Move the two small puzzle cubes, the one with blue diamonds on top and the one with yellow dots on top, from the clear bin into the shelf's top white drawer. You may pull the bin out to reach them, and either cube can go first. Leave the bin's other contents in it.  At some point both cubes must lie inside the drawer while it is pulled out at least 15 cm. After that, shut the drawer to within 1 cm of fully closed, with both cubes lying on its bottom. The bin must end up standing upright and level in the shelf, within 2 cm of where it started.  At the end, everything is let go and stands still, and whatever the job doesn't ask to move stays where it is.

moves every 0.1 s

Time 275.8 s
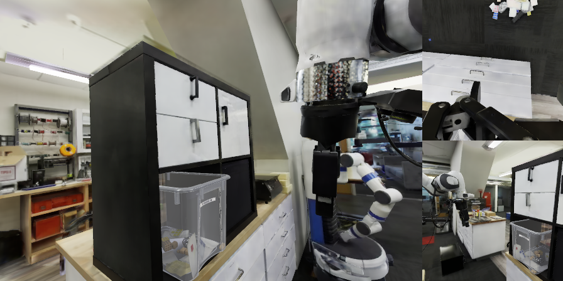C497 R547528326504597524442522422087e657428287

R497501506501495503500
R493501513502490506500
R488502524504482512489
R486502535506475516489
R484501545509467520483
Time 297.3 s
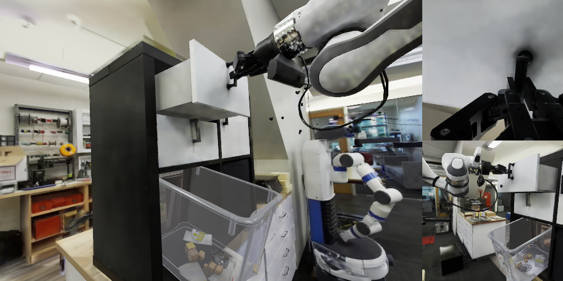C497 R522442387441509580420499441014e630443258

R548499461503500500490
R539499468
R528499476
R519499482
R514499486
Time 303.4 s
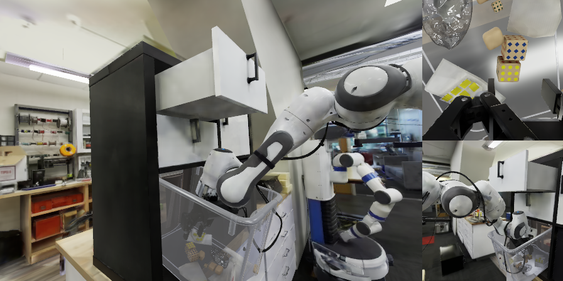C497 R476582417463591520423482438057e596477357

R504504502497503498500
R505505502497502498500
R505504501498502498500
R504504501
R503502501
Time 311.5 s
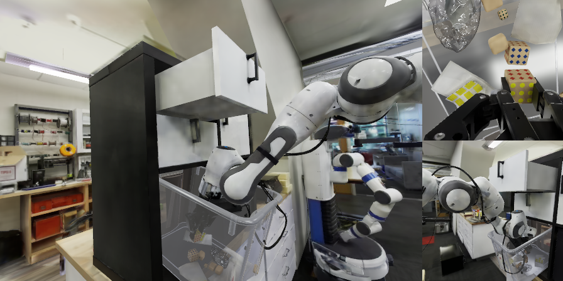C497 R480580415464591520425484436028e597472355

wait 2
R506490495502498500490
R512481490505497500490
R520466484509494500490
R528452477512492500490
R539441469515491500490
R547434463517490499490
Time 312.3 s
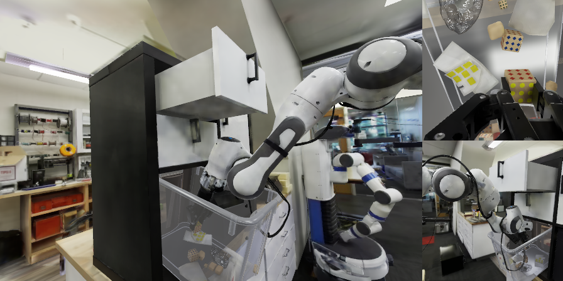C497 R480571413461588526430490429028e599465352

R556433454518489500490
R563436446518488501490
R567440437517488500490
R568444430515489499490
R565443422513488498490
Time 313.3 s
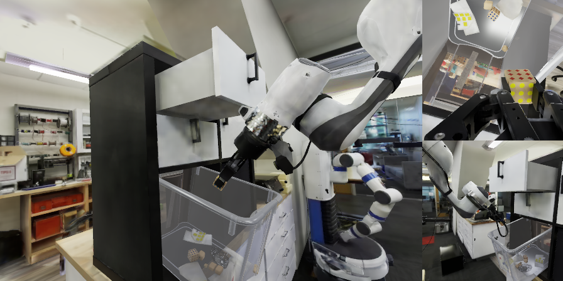C497 R504524373445570545459524412028e632429313

R541429429512476504490
R536428429512474505490
R530428432511472504490
R526428434511471503490
R519427438511470499490
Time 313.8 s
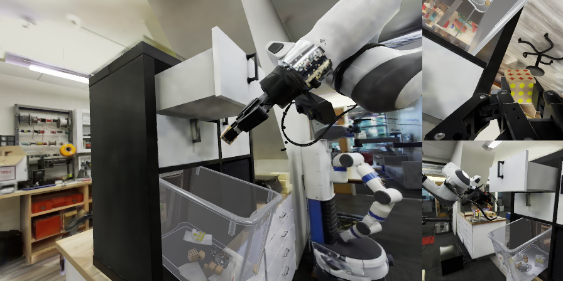C497 R509490349426558535486538408028e661427306

R514428441511471496490
R506427447512471491490
R497423453513471489490
R486419465514472485490
R477417473515474483490
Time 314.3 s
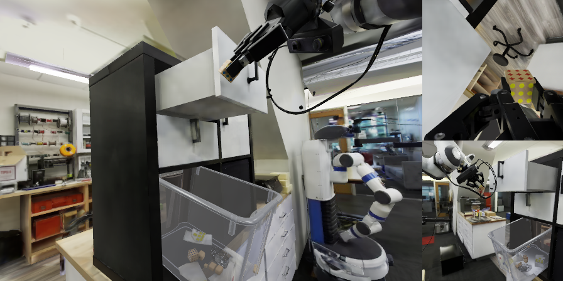C497 R509460333424562519520550416028e673432320

R469420486516476481490
R462423495517478480490
R456432510517480480490
R452438520517481481490
R452449534517484483490
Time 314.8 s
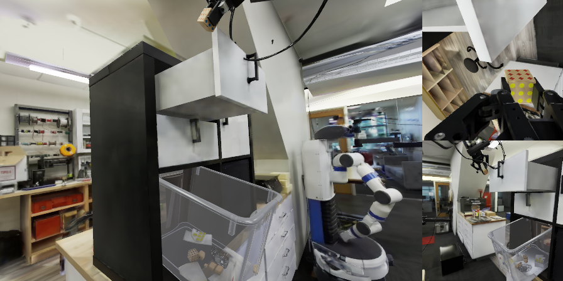C497 R500434337436576512550554433028e653429321

R453456544518486484490
R459467556520489485490
R463475564522492485490
R470490571524496485490
R474506577525499483490
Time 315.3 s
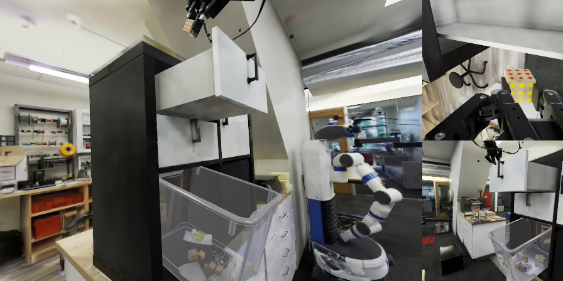C497 R491424359448583521566555448028e622431308

R480521570522500483490
R486531564517501484490
R492529550511501487490
R497522538507501491490
R500512525503499495490
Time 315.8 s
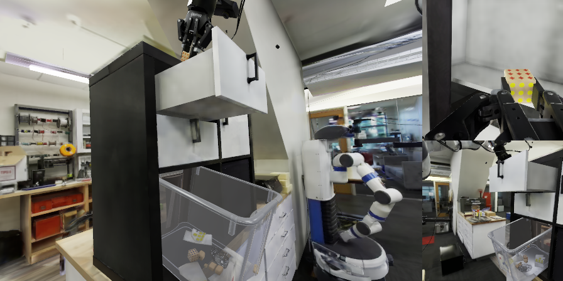C497 R486433376463585538574552456028e603441309

R502505516501499498490
R503502511
R503502510
R503503510
R503504510
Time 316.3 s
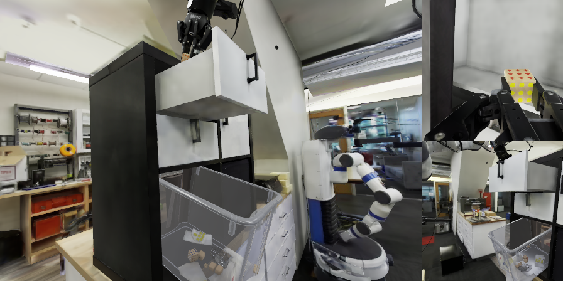C497 R486433378464585539574552457028e602442310

R502504509
R501503506
R499502503
R498501499
R498500498
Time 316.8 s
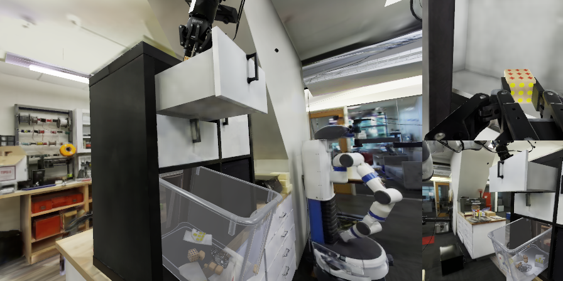C497 R487434380464585538575551457028e602442311

R499500498
hold
hold
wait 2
R502508505500500497490
R503516511500501495490
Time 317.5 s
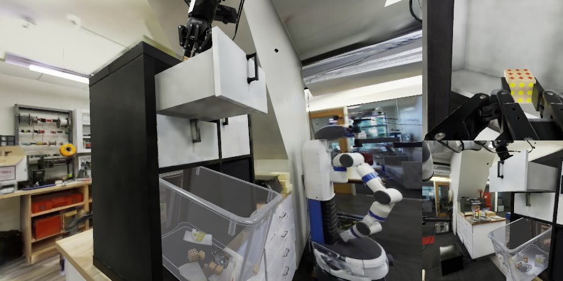C497 R487435380464585538575550457028e601442311

R506530518499501492490
R507540524499502489490
R507545524498502489490
R507546523497502489490
R505540518497501492490
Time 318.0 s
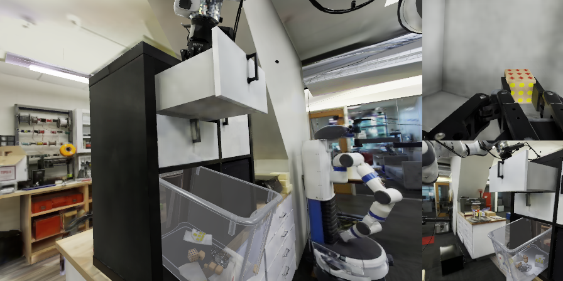C497 R489449388477590536579539453028e598445314

R504534514497500494490
R503529511498499496490
R502526509
R501523508
R499520507
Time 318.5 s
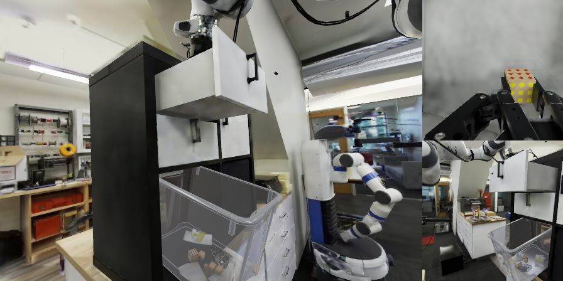C497 R490459392482592534581534452028e597447316

R500514504
R500508500
R501504497
R501501496
R502501496
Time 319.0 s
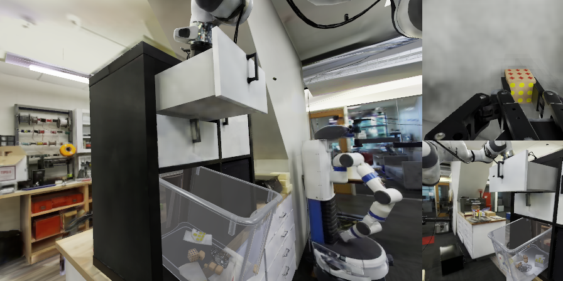C497 R490462394482592534581534452028e597446315

R502501496
R504502497
R505505498
R504508501
R503508503
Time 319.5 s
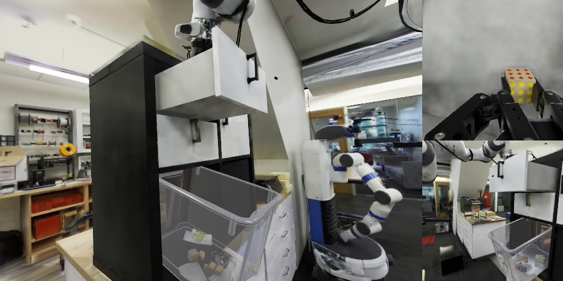C497 R490461393480592534581535453028e599444314

R501506503
R500502502
hold
hold
hold
R499499500500501500520
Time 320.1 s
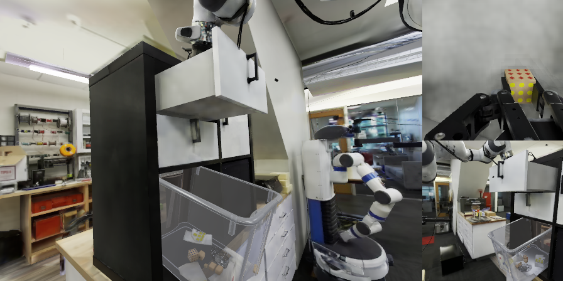C497 R491462393481592533581534453028e599444314

R499499500500501500520
R499499500500501500520
R499499500500501500513
R501487496500501500505
R503475492
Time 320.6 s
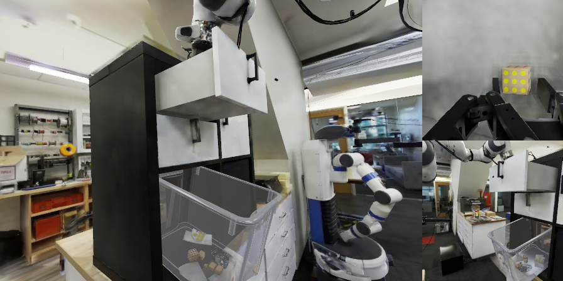C497 R491461393480592533581534453048e599444313

R501455488505501502510
R497440488510501505509
R498430485513501508507
R501426480513501510500
R513428471510501510500
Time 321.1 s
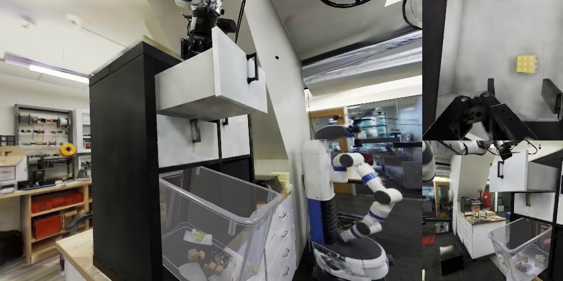C497 R490439388473585545579546460058e602442312

R522430466507500511500
R534441460503500511500
R543453456499499511500
R549475454496499510500
R551494452493498510500
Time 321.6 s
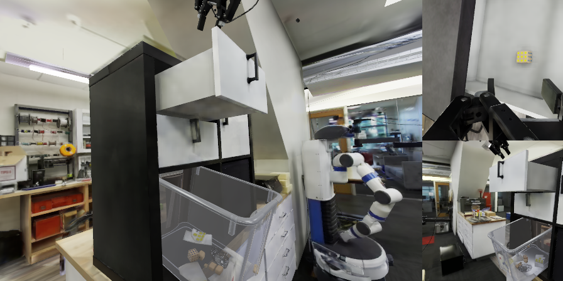C497 R504413374465576554571560463058e621432308

R550517450493498510500
R548533447494497511500
R545552446496498511500
R544564447498499512500
R539580455500501512500
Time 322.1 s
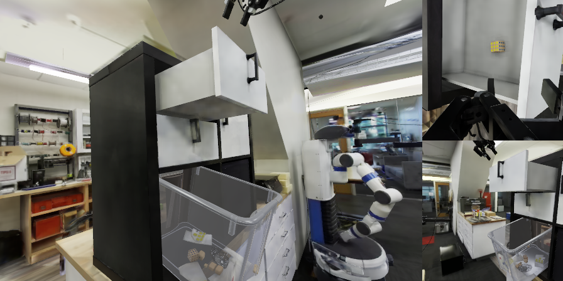C497 R519419360459573554564566460058e652427317

R535590464501504511500
R528601477501505510500
R522607486501506509500
R514609496500506509500
R510609502500507508500
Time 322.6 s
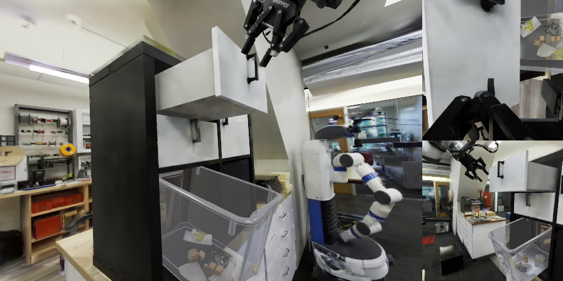C497 R527454350454566560552574458058e674432322

R504606509499507507500
R499602513499507506500
R490598520497506506500
R483595526497506505500
R474592535495506503500
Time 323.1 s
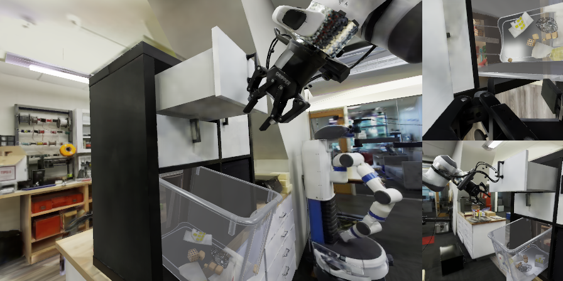C497 R525486353453562562544578456058e674432319

R467590540495506502500
R459585546494505501500
R454582551493505501500
R449577557492504500500
R444573562492503500500
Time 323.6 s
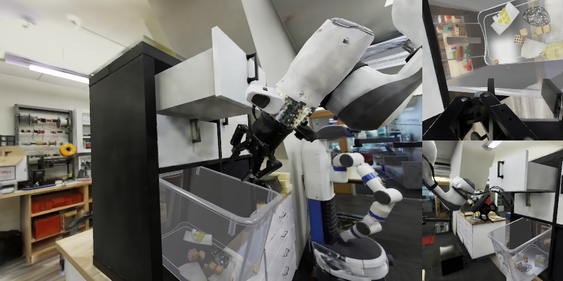C497 R515516365453567557542574448058e650427315

R443571566492502501500
R442572568490501501500
R445571567489501501500
R448569566490499501500
R454564560490498499500
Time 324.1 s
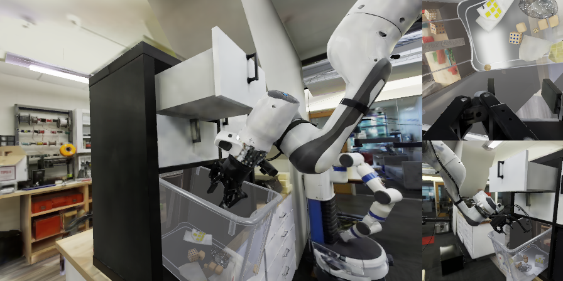C497 R498543385452575545543565437058e613437317

R461560555490498498500
R466557551487499496500
R469557550484500494500
R472563549481501490500
R472569547478501487500
